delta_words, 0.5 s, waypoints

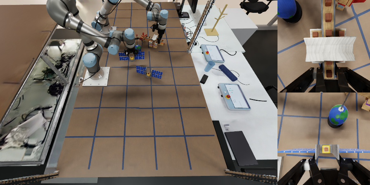R -82 860 922, -2 96 26, 100 0 6, 63. L 229 898 1178, -1 100 0, 38 0 92, 32. Camera 991, -1 87 49, 100 1 0

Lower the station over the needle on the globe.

R up 47 close 40 L right 1 up 3 tipaway 0 close 32
